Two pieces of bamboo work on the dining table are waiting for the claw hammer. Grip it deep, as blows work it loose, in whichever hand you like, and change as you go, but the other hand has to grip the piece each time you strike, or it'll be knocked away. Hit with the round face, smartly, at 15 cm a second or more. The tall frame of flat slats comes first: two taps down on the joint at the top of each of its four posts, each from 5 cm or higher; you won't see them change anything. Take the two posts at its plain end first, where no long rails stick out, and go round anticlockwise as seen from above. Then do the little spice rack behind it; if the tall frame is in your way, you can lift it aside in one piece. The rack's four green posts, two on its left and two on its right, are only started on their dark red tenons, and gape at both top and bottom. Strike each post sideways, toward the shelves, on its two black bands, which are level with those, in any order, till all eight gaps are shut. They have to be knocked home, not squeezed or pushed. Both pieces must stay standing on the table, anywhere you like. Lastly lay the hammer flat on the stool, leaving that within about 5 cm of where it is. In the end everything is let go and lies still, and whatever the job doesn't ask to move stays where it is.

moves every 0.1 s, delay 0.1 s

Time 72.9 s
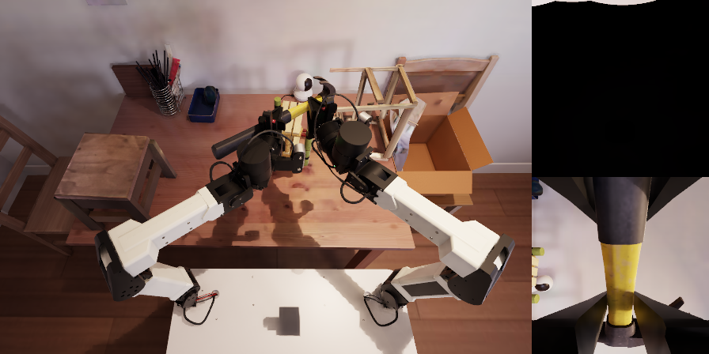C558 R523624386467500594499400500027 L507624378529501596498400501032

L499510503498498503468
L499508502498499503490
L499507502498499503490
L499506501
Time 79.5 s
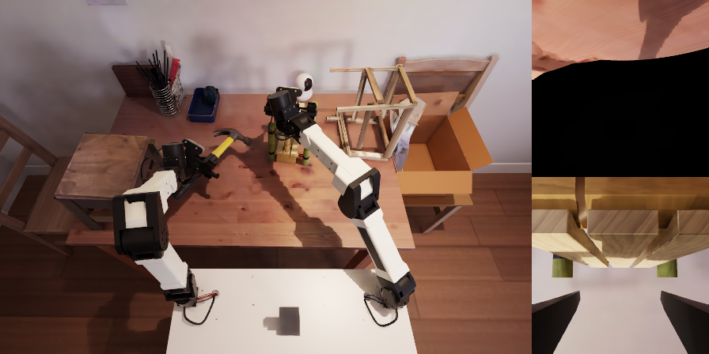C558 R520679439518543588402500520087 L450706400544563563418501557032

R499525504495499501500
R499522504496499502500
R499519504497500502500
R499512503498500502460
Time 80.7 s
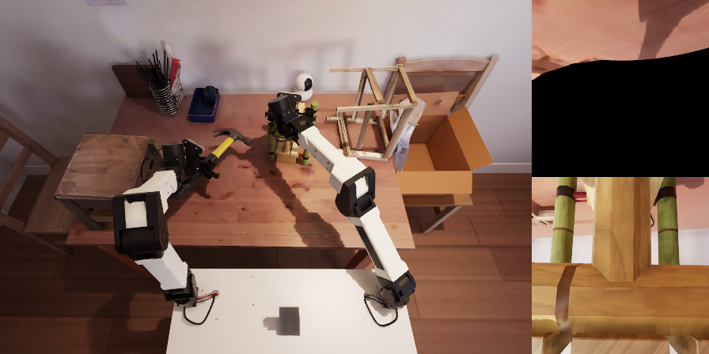C558 R520688441518548586402501520078 L450706400544563563418501557032

R499494500503500500490
R499486500506500499490
R500472500512500498490
R501458501517501497490
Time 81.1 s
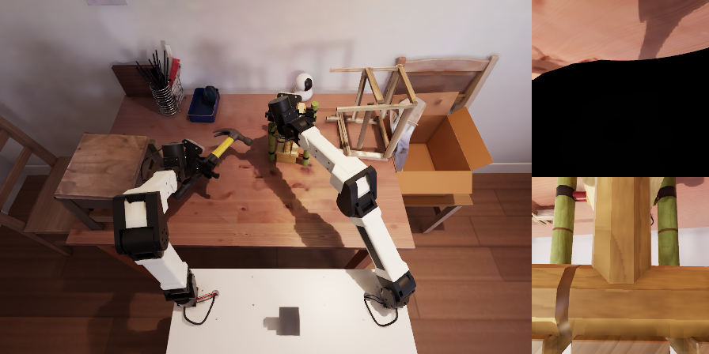C558 R520688441517547587402501519078 L450706400544563563418501557032

R502453499518499498490
R506450496519498499490
R505453487516492501490
R500457480513487503490
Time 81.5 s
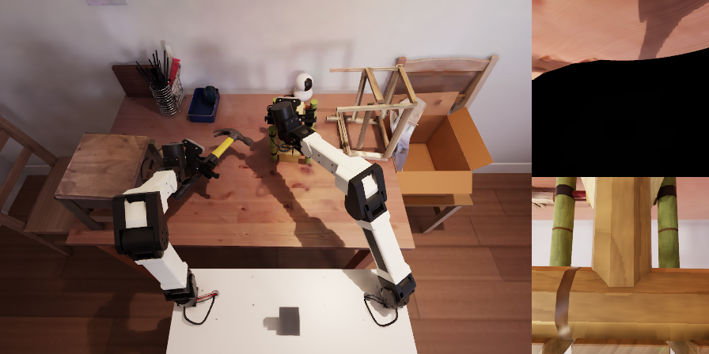C558 R520685438513538592401504513078 L450706400544563563418501557032

R495462471511479504490
R492464465511474505490
R491463459511469505490
R490460455512466506490
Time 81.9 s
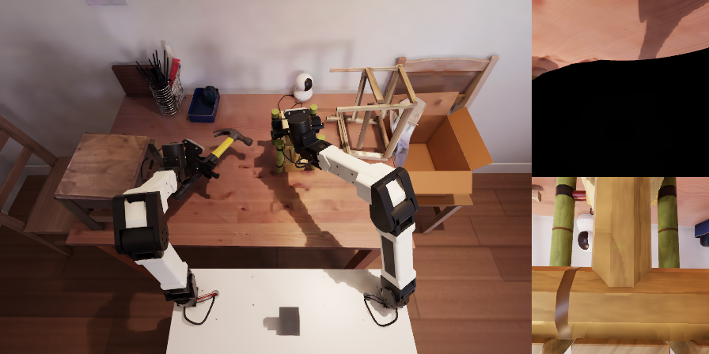C558 R519683424486538592401502484078 L450706400544563563418501557032

R488459454512464506490
R487460454512464505490
R489463456512464504490
R492466458512464504490
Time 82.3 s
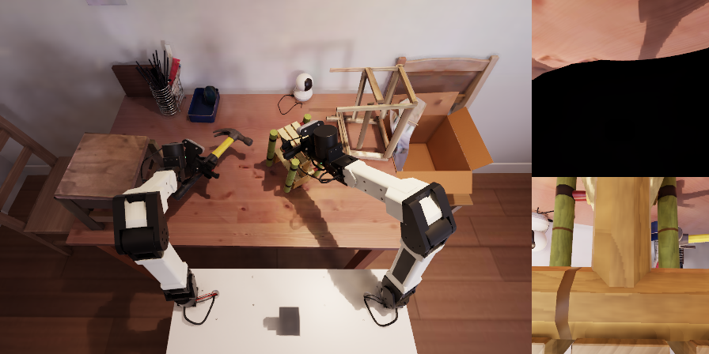C558 R517681404447537576417497444078 L450706400544563563418501557032

R498469460511465504490
R502472459511465504490
R506476460510464502490
R507480461510463501490
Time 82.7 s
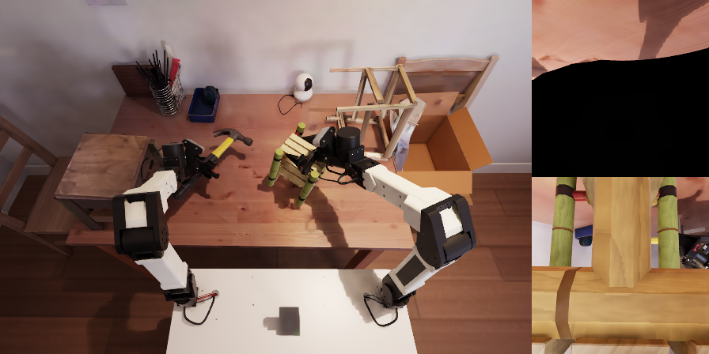C558 R518679389419534548448494415078 L450706400544563563418501557032

R507482464509465501490 L505499506500503500490
R506482466509468502490 L510498513500506500490
R505485470508472503490 L524500524501514500490
R504486473507475503490 L535504530500522500490
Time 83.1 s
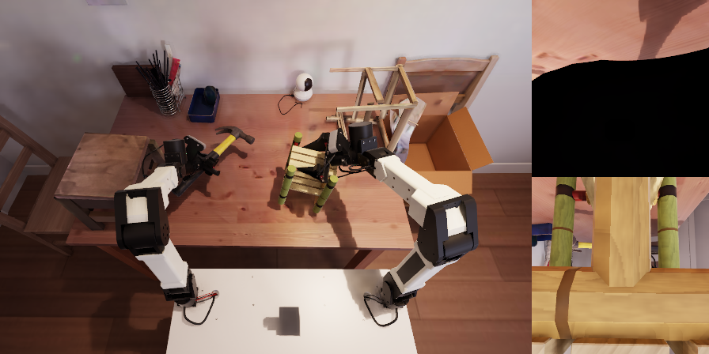C558 R523679378408536515482495402078 L452706404547563561420501560032

R503486476506478504490 L538519520500529501490
R503485477506480505490 L539532506499534500490
R502485478505481506490 L532540489498534499490
R502484479504482506490 L523540480499530498490
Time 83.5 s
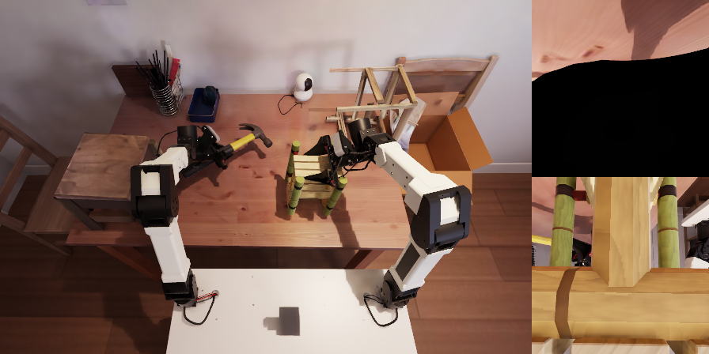C558 R526680371408539495504496400078 L465713413565563543446499584032

R502483480503484507490 L516528479500523496490
R502483481503485508490 L514517482500518494490
R500482485502489509490 L511505487499511493490
R498481488502492509490 L509499488497506493490
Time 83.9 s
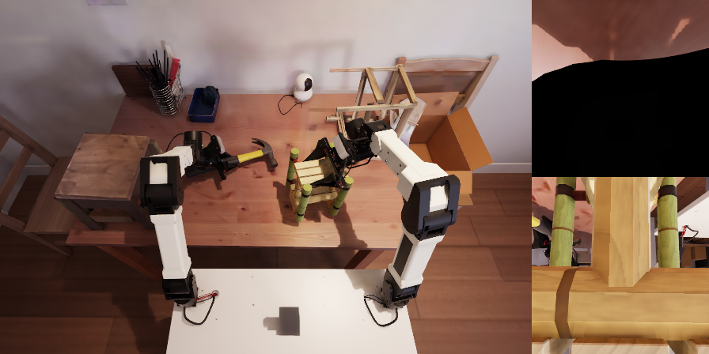C558 R528681366411541479522497403078 L468724410572563528468495594032

R497481492501496509490 L508498488495503494490
R496481496501498509490 L507498488495503494490
R495482498501499508490 L507499488495502494490
R495482498501500508490 L507499488495502494490
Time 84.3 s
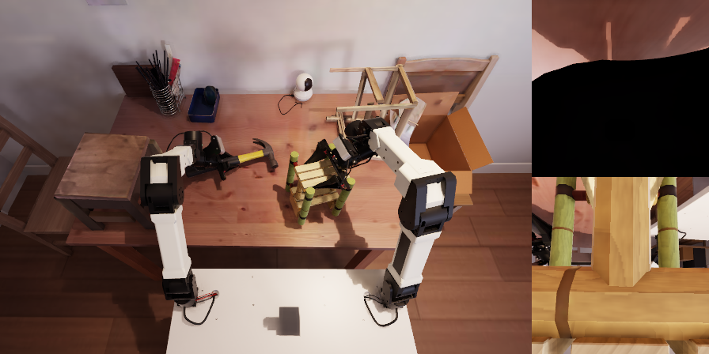C558 R528681364413541474527498404078 L469724410573562527469495595032

R495482498501500508490 L506499491496502495490
R495482498501500508490 L504498495497501497490
R495483498500500508490 L503499497
R496488498500500506490 L502500498
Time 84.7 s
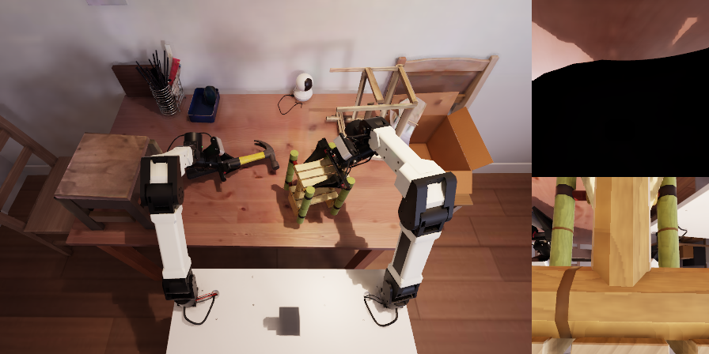C558 R528679364411538474528499404078 L470723408576560524471499596032

R498494499500500503490
R499497500
hold
hold
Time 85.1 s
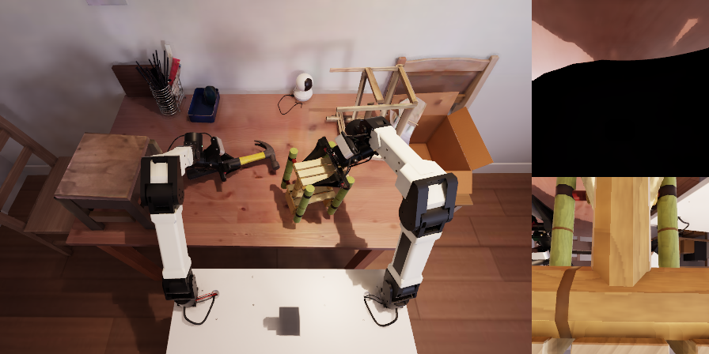C558 R527676364410535474528500404078 L470723407576560523471500596032

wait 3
R500509500
R500517500
R500525500
R499528501
R494523500503500495490
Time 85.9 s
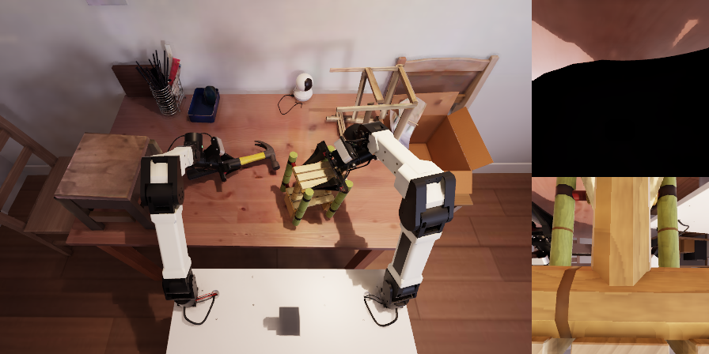C558 R527682363410534474527500404078 L470723407576560523471500596032

R489516498504500492490
R487513497504500489490 L502500495
R489514498504501488490 L503500490
R495512501503502491490 L503499493
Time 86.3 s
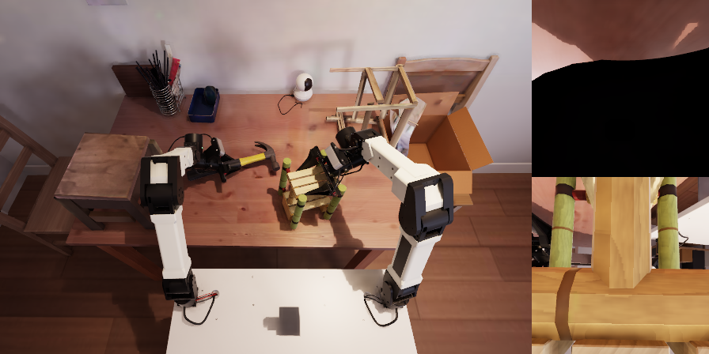C558 R522686361413541474529501404078 L471724406577560523471501596032

R500508504502502495490 L501498500
R502506505502501497490 L499498503
R502506504502501497490 L499498503
R502506504502501497490 L499498502
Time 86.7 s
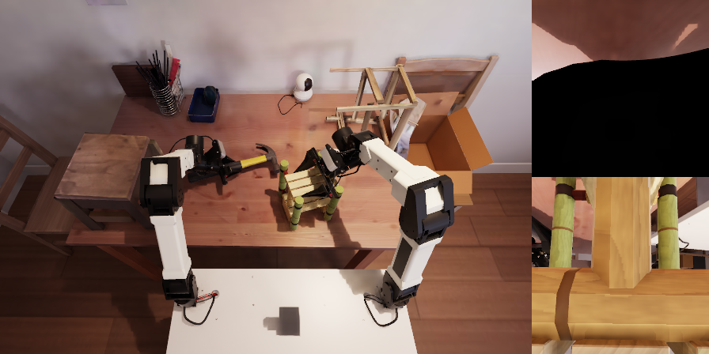C558 R521687361414544475528500404078 L471724404577560522471501596032

R502506504502501497490 L499498502
R503506503501501497490 L499499502
R503506503501501497490
R503506502501500497490
R502505502501500497490
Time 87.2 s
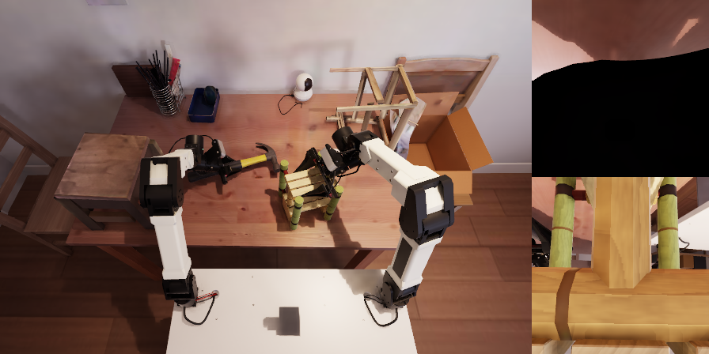C558 R521687361414544475528500404078 L471723404577560523471500596032

R502505502501500497490
R501503501
R501502500
R501502500
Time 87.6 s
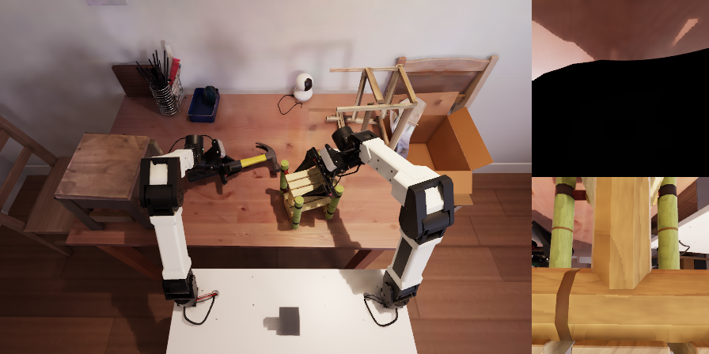C558 R522688362415546476528501404078 L471723405577560523471500596032

R501502500
R500502501
hold
R501502500
R501502500
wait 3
L499500500
L498500499499501500490
L497500499
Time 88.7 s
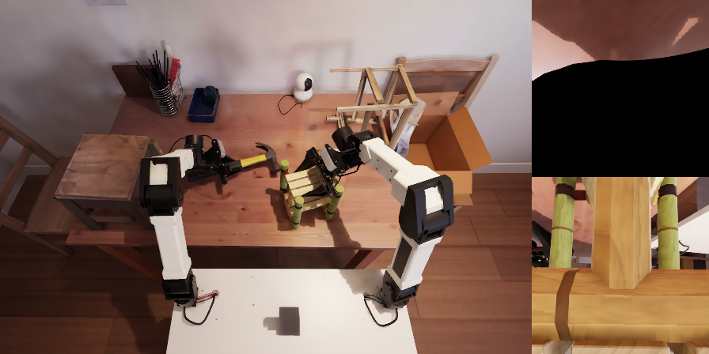C558 R522688362415546475528501404078 L471723405577560523471500596032

L498501498498501501490
L499502496
L499503496
L517503441
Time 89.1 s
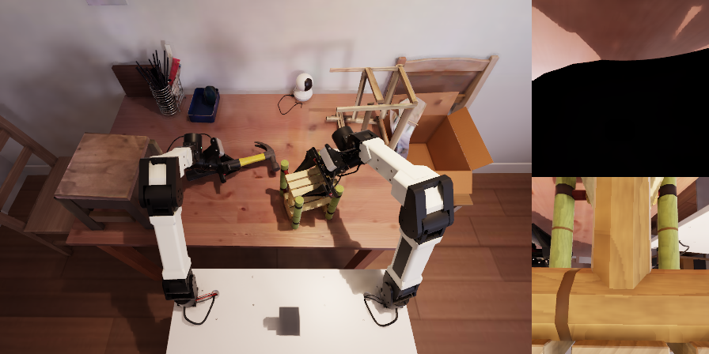C558 R522688362415546475528501404078 L470722405576560523471501596032

L534503386
L522500440
L501496524501502498490
R498501502 L489497563502503497490
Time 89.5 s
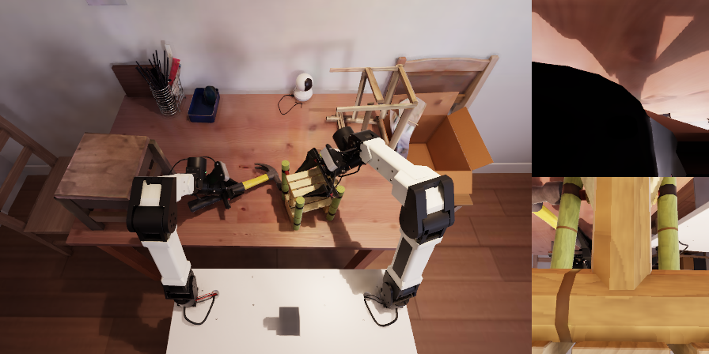C558 R522688361415546475528499404078 L475723383575563522470503595033

R498501502 L479500566
R498501502 L486505535
R499501502 L498505505497502499490
L522504437497503499490
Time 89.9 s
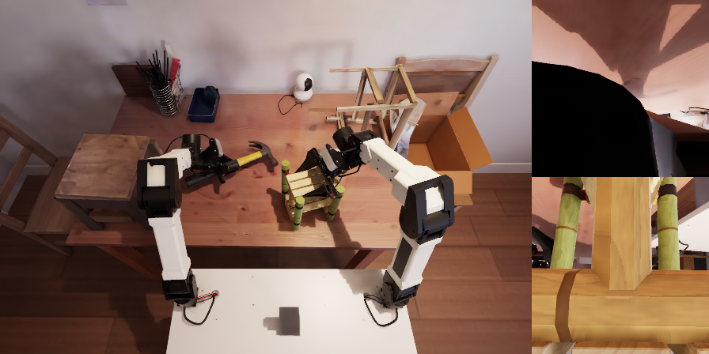C558 R522688361415546475527499404078 L469722404575562525468500595033

L540502384499503499490
L525498438499503498490
L497496529503501499490
R499501504504500501490 L486495568504503497490
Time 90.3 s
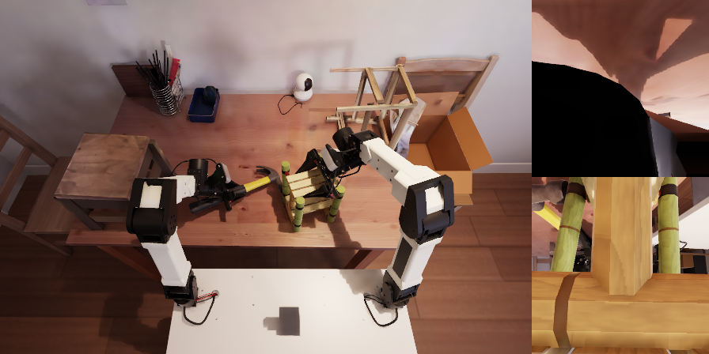C558 R522688360415545474527497404078 L476723381575563521470504595033

R499501503504500500490 L476500572
R499501503504500500490 L485488540
R500501504504499500490 L498472507497502499490
R501501502 L505449494498503499490
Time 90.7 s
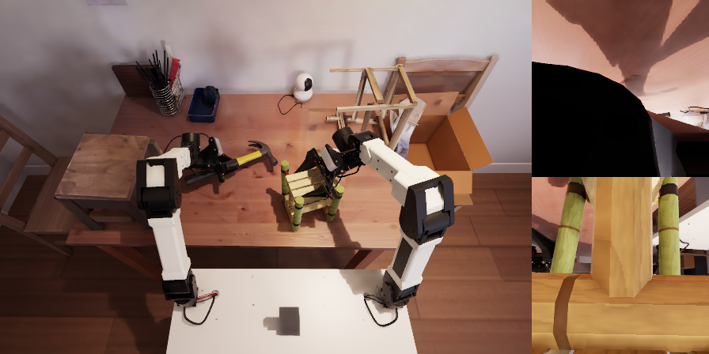C558 R521688361414545475527498404078 L468719405574562524468501595033

L505433497500503498490
L503436499
L501450497
L502477494497501499490
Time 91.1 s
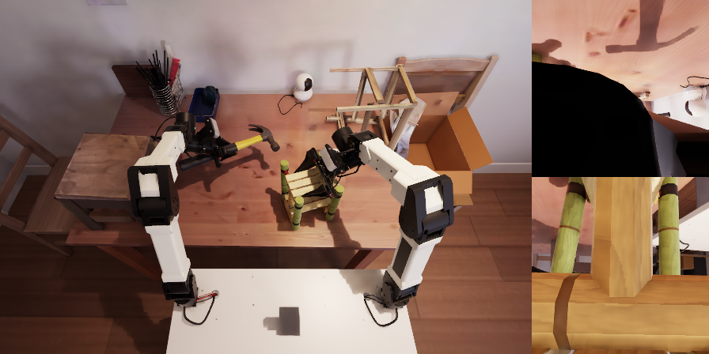C558 R521688361414545475528500404078 L470697406576561524471499596033

L502494494497501500490
L519500439
L537500385
L524495437
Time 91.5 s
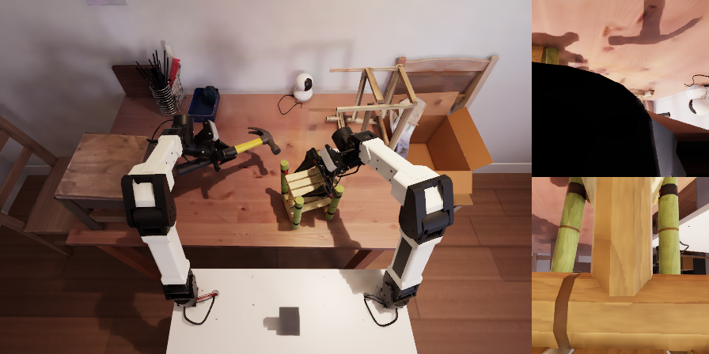C558 R521688361414545475528500404078 L472694391574563523469502595033

L500493525503502497490
R499500502 L486500567501503497490
L474503576
L483503545
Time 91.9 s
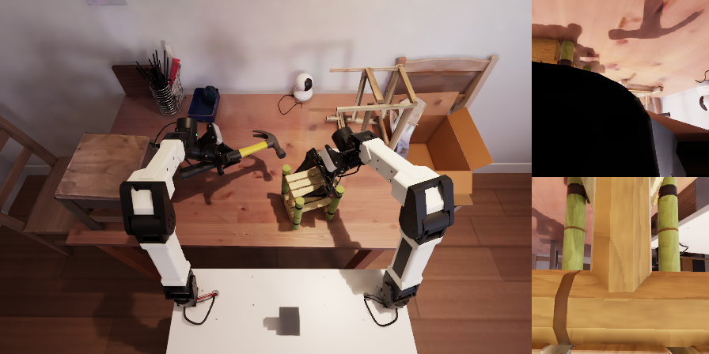C558 R522688361415546475528501404078 L473692397576561522471502596033

L496504511
L504502494498503499490
L505501497
L503500498
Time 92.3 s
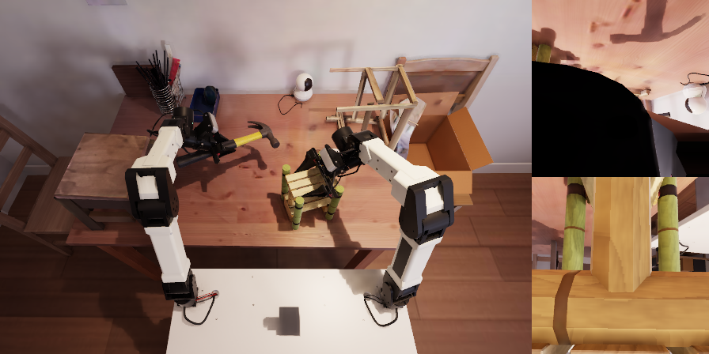C558 R522688361415546475528500404078 L470693405575562522470502595033

L502500499
L502500499
hold
hold
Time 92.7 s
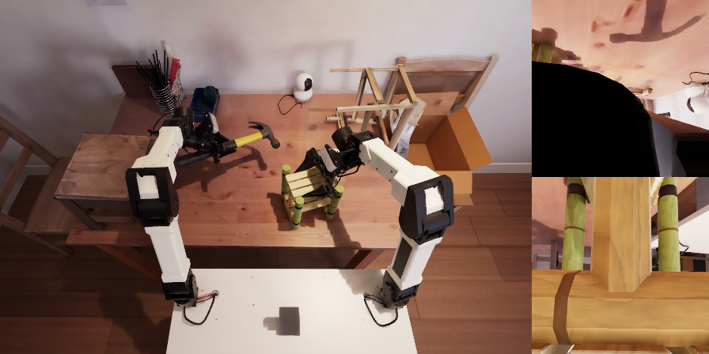C558 R522688361415546475528500404078 L470693405576562522471502596033

hold
hold
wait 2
L509508504501502500490
L518515507502504500490
